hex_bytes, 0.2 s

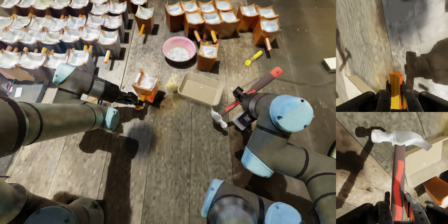R 283 592 328, 6 82 57, -73 -35 58, 26. L -121 689 364, 73 68 1, -67 71 24, 15. Camera 755, 1 91 42, 100 -1 0

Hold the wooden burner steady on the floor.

8277CA7ED8248247EEFF8800800800800800800FF9
